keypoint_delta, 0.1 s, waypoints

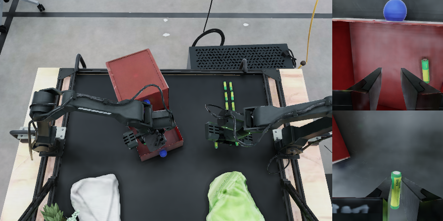R 187 967 321, -44 90 1, 90 44 -1, 9. L -51 954 339, 21 98 7, -89 22 -39, 21. Camera 1037, -1 91 42, 100 1 0

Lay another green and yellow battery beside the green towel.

R506503493541520499526506499 L500506502469501489477509498
